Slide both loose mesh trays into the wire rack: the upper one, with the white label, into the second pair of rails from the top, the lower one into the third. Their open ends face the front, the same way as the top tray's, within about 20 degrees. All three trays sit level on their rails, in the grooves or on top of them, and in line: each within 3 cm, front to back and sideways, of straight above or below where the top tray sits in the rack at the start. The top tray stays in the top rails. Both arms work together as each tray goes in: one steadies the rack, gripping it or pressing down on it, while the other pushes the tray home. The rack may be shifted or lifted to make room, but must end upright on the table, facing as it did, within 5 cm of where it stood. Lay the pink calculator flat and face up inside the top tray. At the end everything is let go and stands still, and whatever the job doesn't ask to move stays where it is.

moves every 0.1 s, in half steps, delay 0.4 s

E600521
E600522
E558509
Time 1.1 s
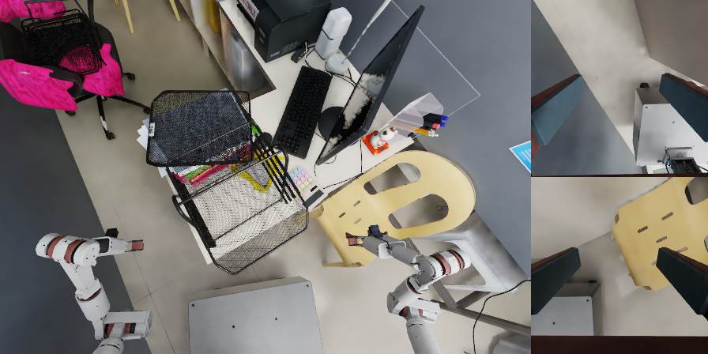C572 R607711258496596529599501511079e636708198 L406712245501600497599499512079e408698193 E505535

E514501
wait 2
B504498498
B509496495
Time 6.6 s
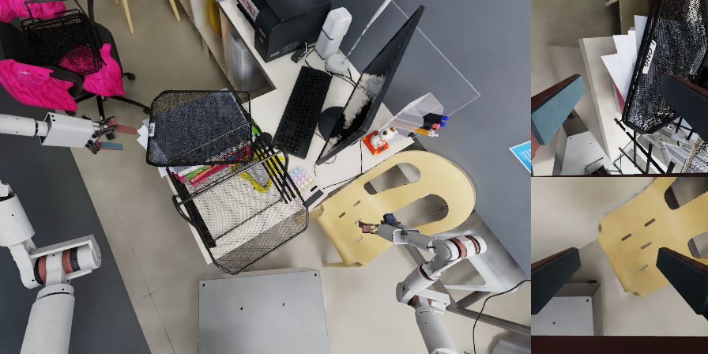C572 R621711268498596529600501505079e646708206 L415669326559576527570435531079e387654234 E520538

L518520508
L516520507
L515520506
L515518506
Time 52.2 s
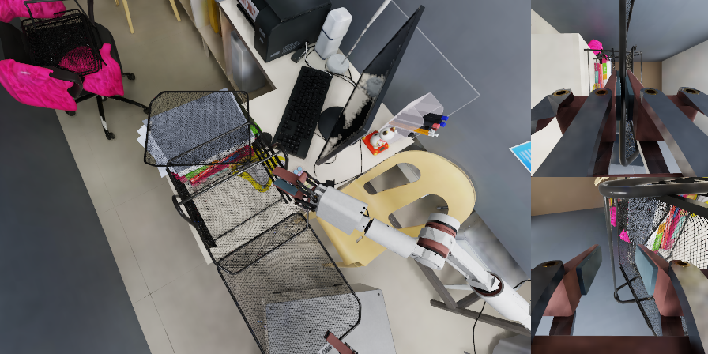C572 R515625287422530555516594471039e659622208 L555661193423497564502400498005e545644098 E520538

hold
hold
hold
R496502503 L498496504
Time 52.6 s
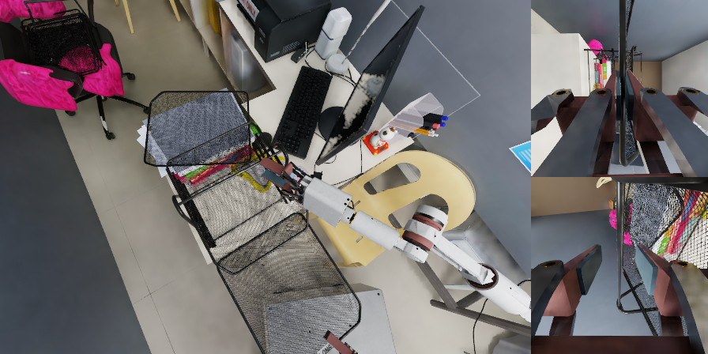C572 R512624290423530557517595473039e654616212 L555661193423497564502400498005e545644098 E520538

R490504506 L497492507
R488504507 L497492507
R490502506 L497492507e506492483
R493502506e487502490 L497492507500502500497e507490481
R493502506e486504487 L496496503
R492502503 L498494504
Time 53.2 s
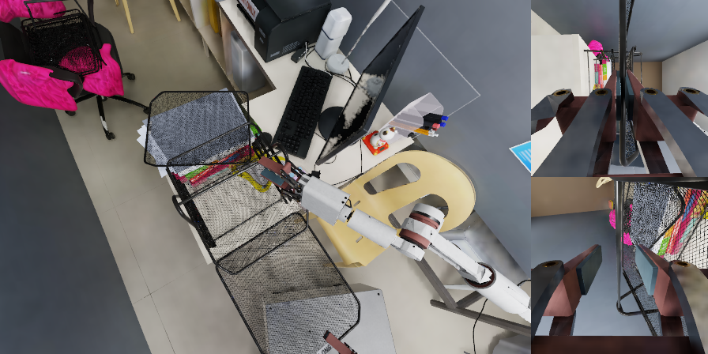C572 R511625291423530557517595472039e653615212 L555661193423497563502400499005e545644098 E520538

R492502503 L498494504
R494502504 L498494504
R494502504 L498496504
R496500503 L498496504500502500497e503494488
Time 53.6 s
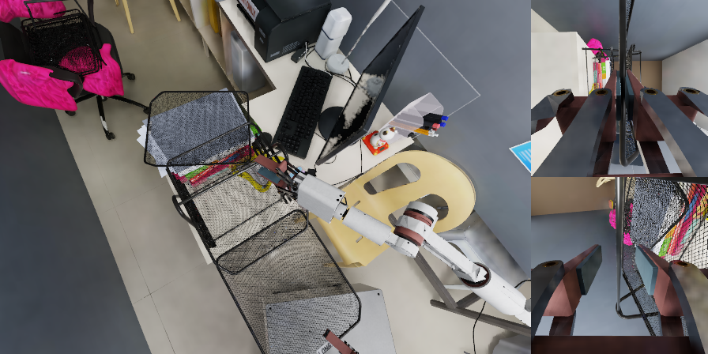C572 R509626292423530557517595473039e651614211 L554659194423497564502400498004e545643096 E520538

R497500501 Le504492486
R496502503
R496502503
R496502503e492504489
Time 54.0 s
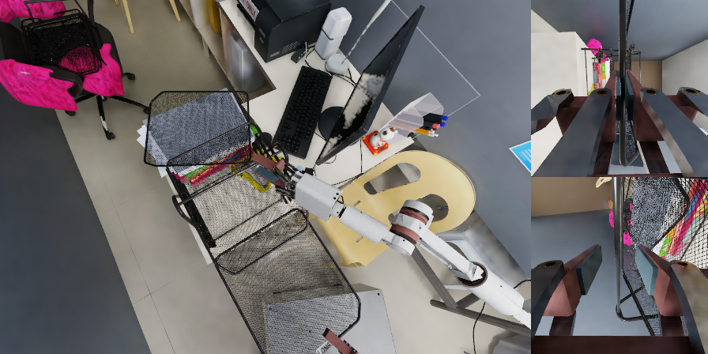C572 R508626293423530557517595472039e650614211 L554658195424497564502400498005e545643096 E520538

R495500502e490504489
R496500500
R496500503
R496502503
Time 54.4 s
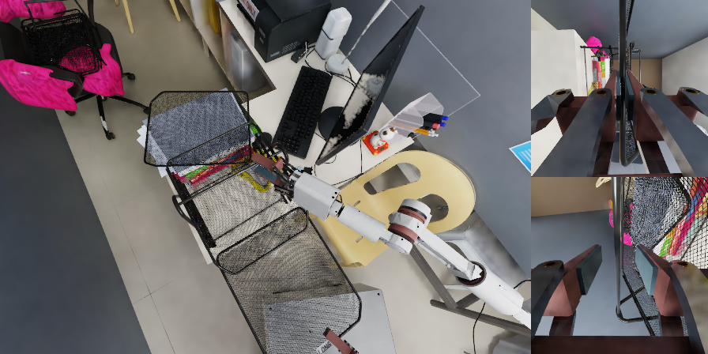C572 R507626294423530557518595474039e649613211 L554658195424497565502400498005e545642094 E520538

R497504501
R496500503
R496500503
hold
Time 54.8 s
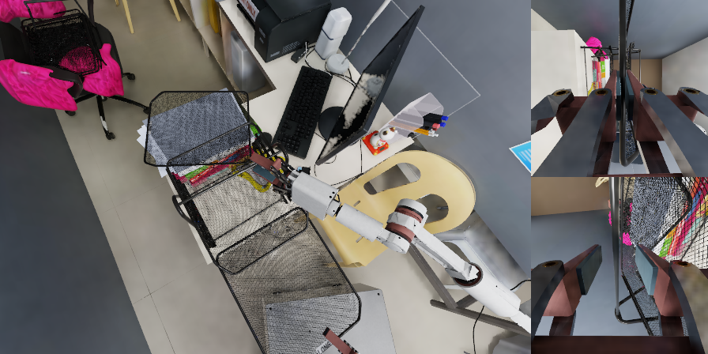C572 R506627294423530556517595473039e647613210 L554658195424497565502400499005e545642094 E520538

hold
hold
hold
R500498500502500501461
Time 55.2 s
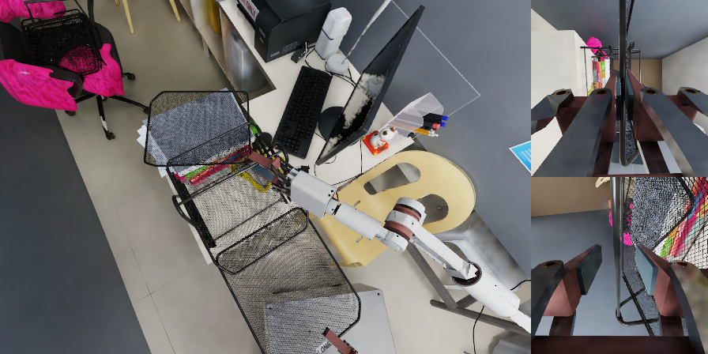C572 R506627295423530556517595472039e647612210 L554658195424497565502400499005e545642094 E520538

R500498500502500501461
R498500499500500500472
R500500500500500500492
R500500500500500500495
R500500500500500500495
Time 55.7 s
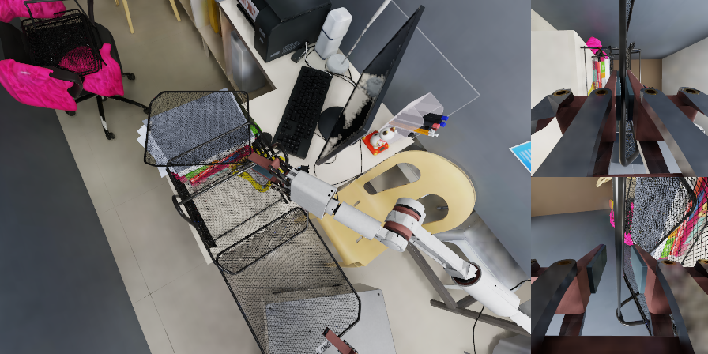C572 R506626295423529557516595473009e647612210 L554658195424497565502400499005e545642094 E520538

R500500500500500500495
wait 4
L498500504
L497500507503500499497
L496498509
L496498509
L493500514
L489500519
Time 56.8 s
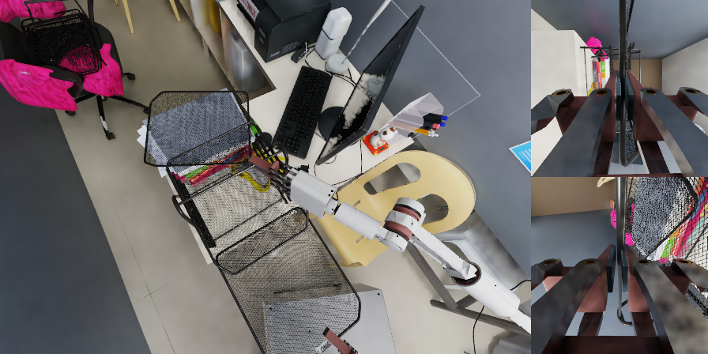C572 R506626295423529557516595473006e647612210 L554658196424497565502400497005e545642095 E520538

L487498523
L486498524
L486498524
L485498522
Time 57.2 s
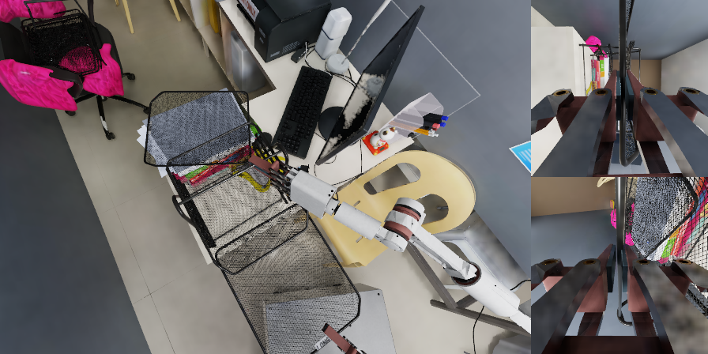C572 R506626295423529557516595473006e647612210 L553658198424497565501400497005e545643096 E520538

L484498524
L484500524
L484498524
L487498523e484512524
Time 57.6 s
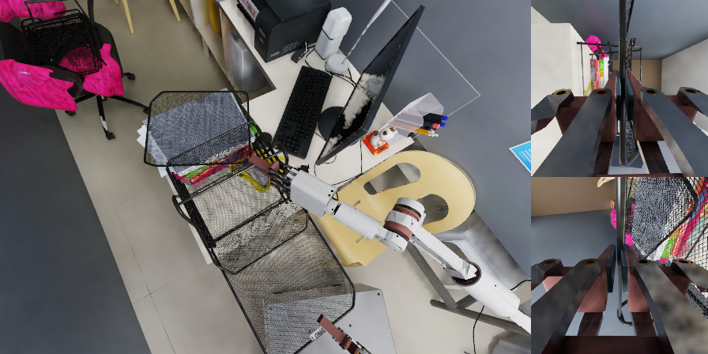C572 R506626295423529557516595473006e647612210 L550658203424497565501400497005e544644098 E520538

L487498523e484512525
L484498525
L484498524
L486498524
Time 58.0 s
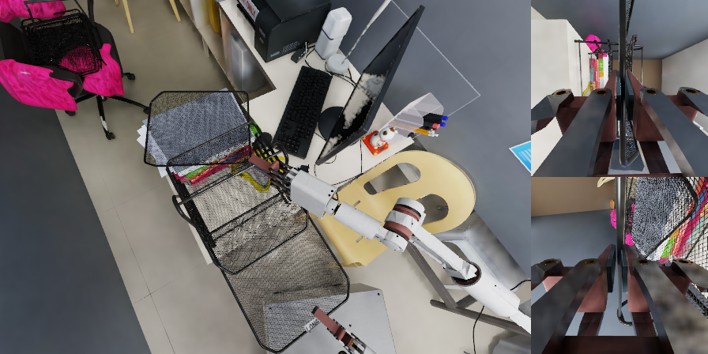C572 R506626295423529557516595473006e647612210 L546658209424497565501400498005e542646101 E520538

L486498524
L484500524
L484500524e483510527
L486498524e481512531
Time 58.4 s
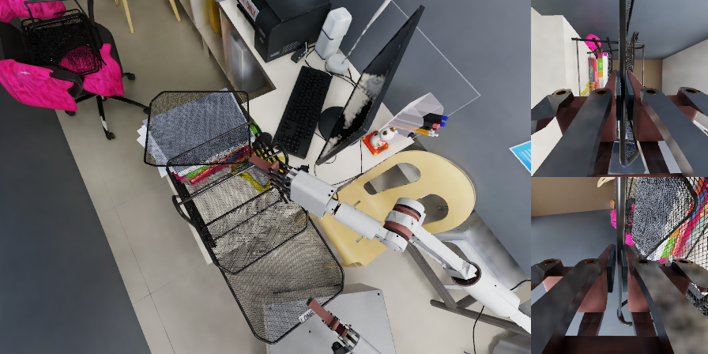C572 R506626295423529557516595473006e646612210 L544658213424497565501400497005e540647105 E520538

L485496526
L486498524
L487498523
L487498523
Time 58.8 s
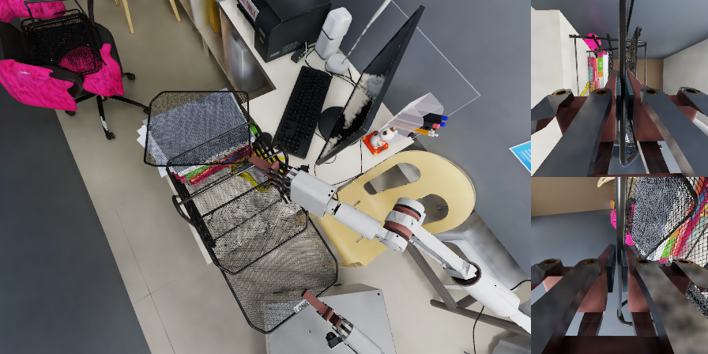C572 R506626295423529557516595473006e646612210 L540658218424497565502400497005e538649109 E520538

L484498524e483508527
L484498524e479508530
L485496526
L486498524
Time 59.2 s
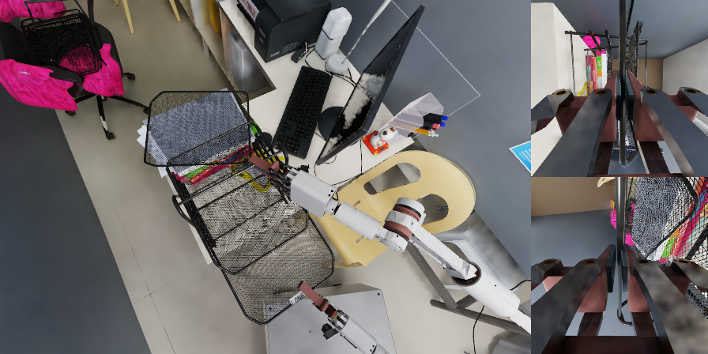C572 R506626295423529557516595473006e646612210 L538658223424497565501400497005e536650112 E520538

L484498524
L486498524
L486498524
L486498524e481506531
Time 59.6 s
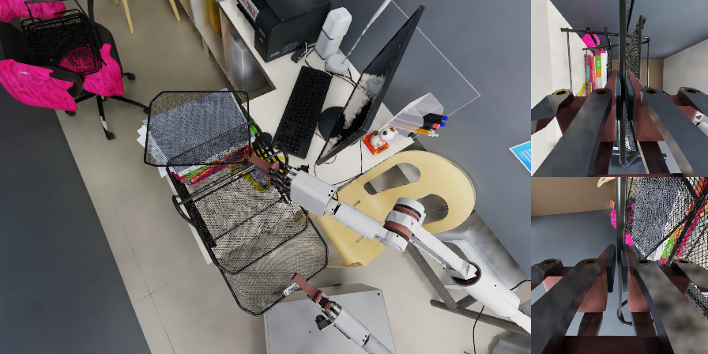C572 R506626295423529557516595473006e646612210 L535658228424497565501400497005e533652117 E520538

L484498524e478506532
L485496526
L486498524
L484498524
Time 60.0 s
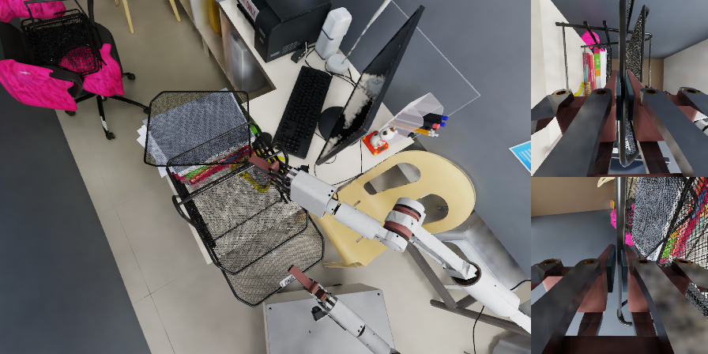C572 R506626295423529557516595473006e646612210 L532658233424497565501400497005e531652120 E520538

L484498524
L485498522e482502529
L491498514e482502525
L493496514
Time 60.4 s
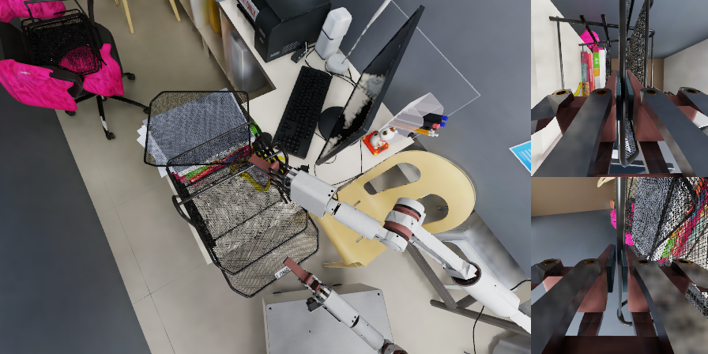C572 R506626295423529557516595473006e646612210 L529657238424497565501400497004e528653125 E520538

L490498517
L490498515
L491498514
L491500514
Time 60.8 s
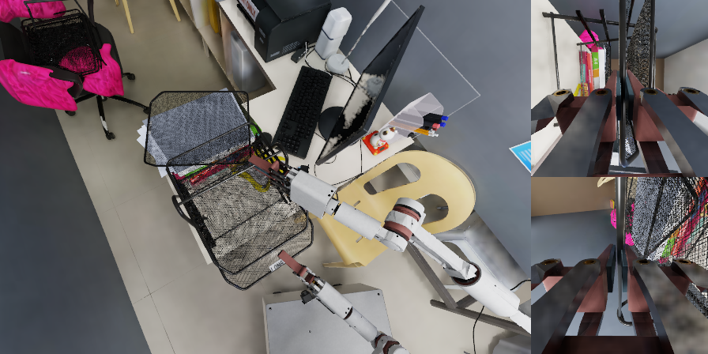C572 R506626295423529557516595473006e646612210 L526657242424497565502400497004e525653130 E520538

L492500512e485500522
L495498511e485500522
L492496512
L495498511
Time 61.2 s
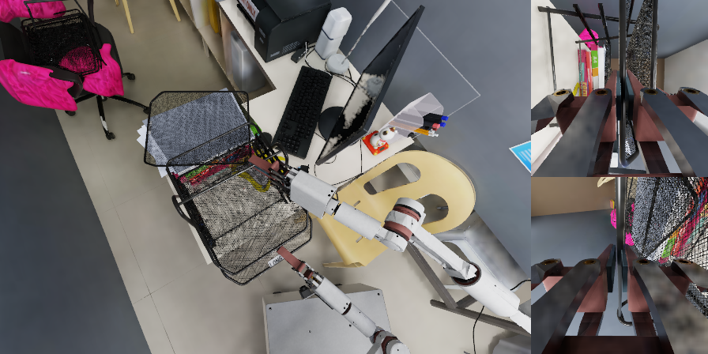C572 R506626295423529557516595473006e646612210 L525657245424497565501400497004e524653132 E520538

L494500508
L494500508
L497500507
L497498507
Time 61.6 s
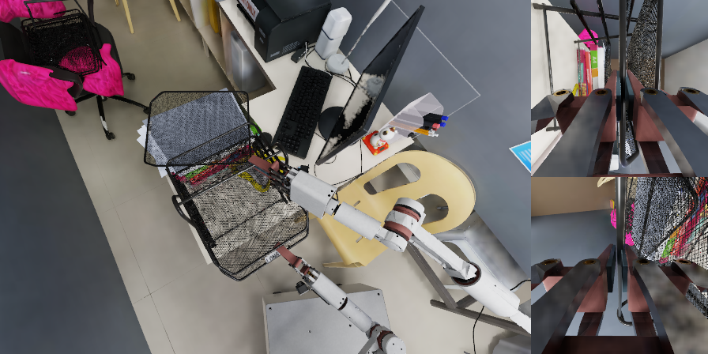C572 R506626295423529557516595473006e646612210 L523657247424497565502400497005e522654135 E520538

L496500505e489500515
L496500505e489500515
L495498506
L497500505
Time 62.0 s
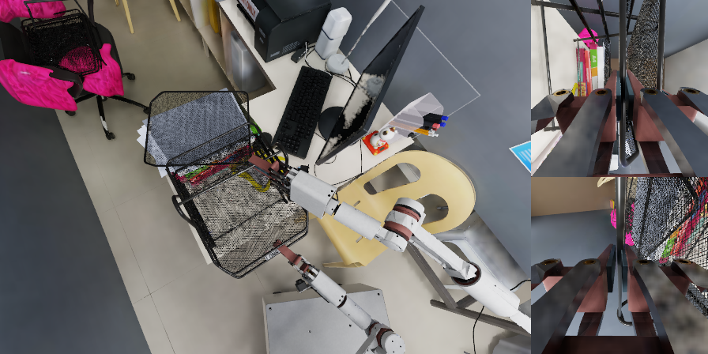C572 R506626295423529557516595473006e646612210 L523657249424497565501400497005e522654136 E520538

L497500505
L498500504
L498500504
L498500504
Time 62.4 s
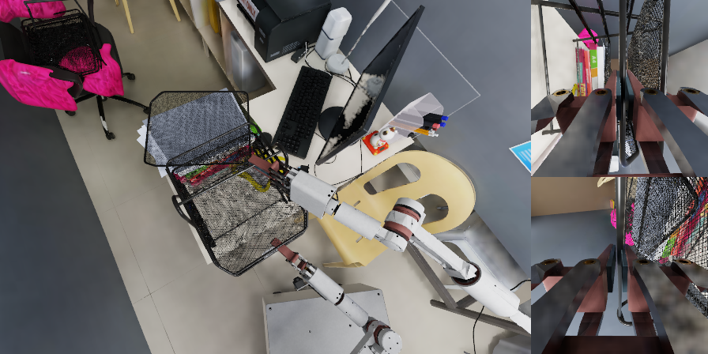C572 R506626295423529557516595473006e646612210 L522657250424497565502400497005e520654138 E520538

L498500504
L497500505
L496500505
L496500503
L498502504
L498502504e492498512
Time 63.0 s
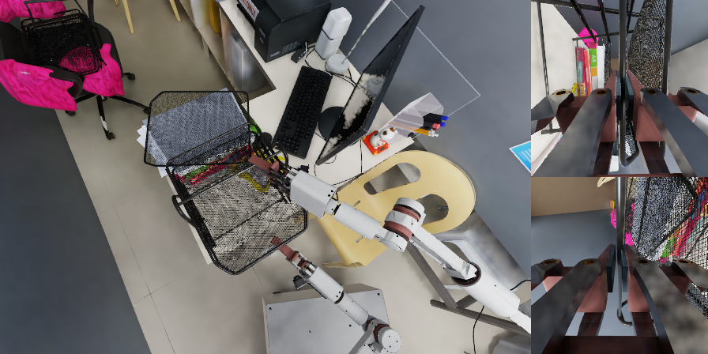C572 R506626295423529557516595473006e646612210 L522658251424497565502400497005e520653138 E520538

Le493498510
hold
hold
hold
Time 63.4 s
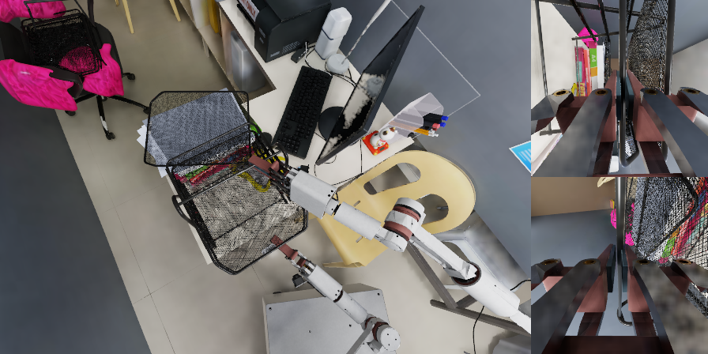C572 R506626295423529557516595473006e646612210 L521658252424497565502400497005e520653139 E520538

R500498500500500500535 L500500500500500500524
R500498500500500500535 L500500500500500500524
R500500500500500500529 L500500500500500500519
R500500500500500500509
hold
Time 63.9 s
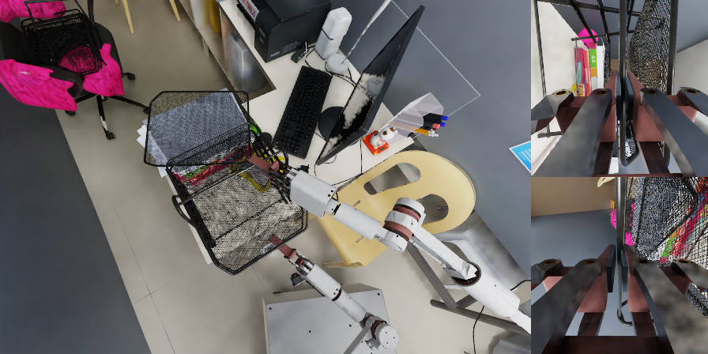C572 R506626295423529557516595473011e646612210 L520657252424497565501400496007e519653140 E520538

hold
hold
R507496494 L506498492
R514492489 L513498482
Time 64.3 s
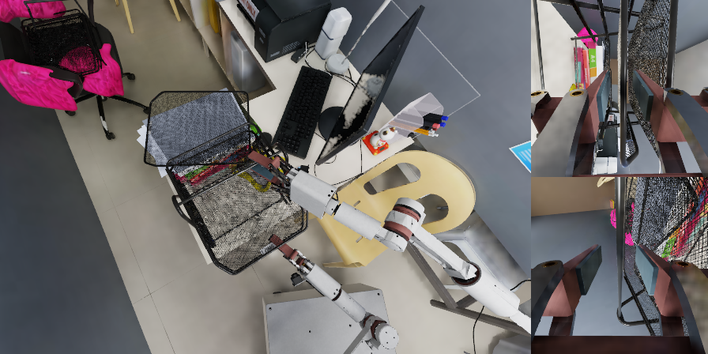C572 R506626295423529557516595473039e647613210 L520657252424496565501400496026e519653140 E520538

R517492488 L515498478
R519494489 L512498479
R512494494 L508498488
R512496494 L508500488
R512494493 L510498485
R511496492 L509500486
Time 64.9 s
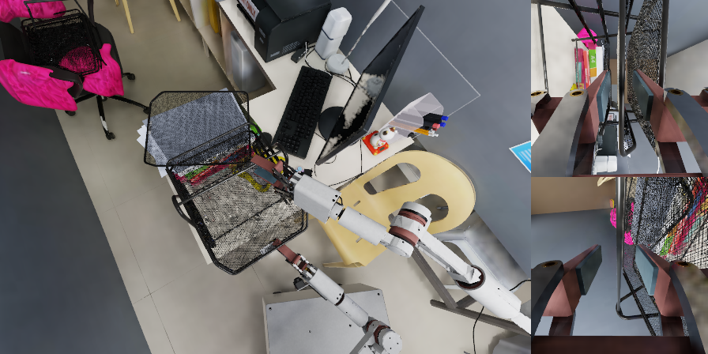C572 R508625292423529556517595474039e649615209 L522657248424496565502400496026e520654138 E520538

R510494494 L506500487
R510496494 L506498487
R510496494 L508498488
R509496495 L507500490e513500482
